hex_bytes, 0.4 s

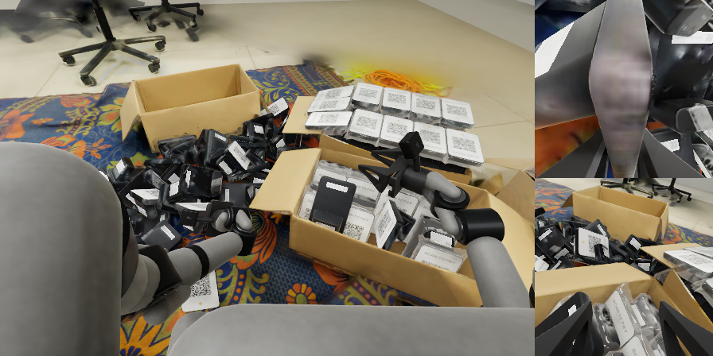R 256 433 477, -67 19 71, 69 -17 70, 54. L -169 664 491, -51 53 68, 17 -71 68, 19. Base. Camera 737, 1 72 69, 100 -2 0

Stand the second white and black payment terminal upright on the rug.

87970B8509317A89D96248F084360D7A67C47B2FFF8017FE7FC
